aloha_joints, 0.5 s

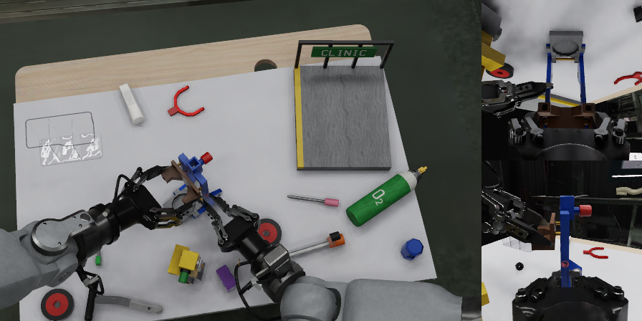R joints -27 51 -59 103 47 9 40, 486 41 67, 82 51 -26, 52 -85 0, 12. L joints -46 -49 128 -102 90 29 -5, 501 79 121, 46 -74 -50, 85 53 0, 79. Camera 107 29 1270, 35 -5 -94, -14 -99 0
[-0.807, -0.847, 2.240, -1.788, 1.577, 0.511, -0.095, 0.90, -0.475, 0.882, -1.025, 1.789, 0.820, 0.165, 0.693, 0.14]

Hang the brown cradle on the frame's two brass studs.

[-0.758, -0.808, 2.142, -1.777, 1.614, 0.442, -0.092, 0.43, -0.475, 0.880, -1.025, 1.789, 0.821, 0.166, 0.694, 0.00]
